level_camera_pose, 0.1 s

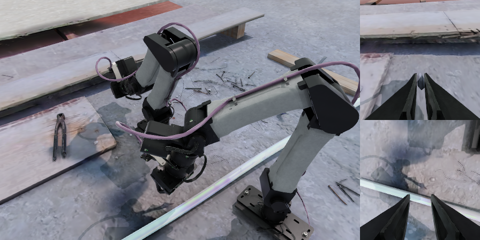R -36 614 468, -29 94 17, 65 6 76, 40. L -252 639 971, -52 50 70, 80 0 60, 14. Camera 713, 0 64 77, 100 0 0
R491653367471594517565506576040 L437660493448550570580500560014

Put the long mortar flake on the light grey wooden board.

L435663482446557562576502565009
